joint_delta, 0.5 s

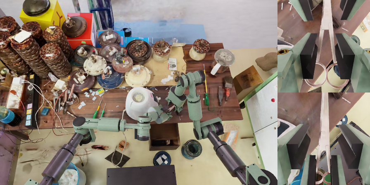R joints 150 -95 -82 -79 1 137 66, 481 -205 169, 0 1 -100, -78 -63 0, 35. L joints 18 103 -19 -78 -39 73 -49, 453 -169 167, 36 -45 -82, -79 -62 0, 21. Camera 63 15 1348, 40 -2 -91, -5 -100 0

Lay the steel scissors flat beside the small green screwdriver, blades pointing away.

R528506497500500526493502 L503479513460501508478491
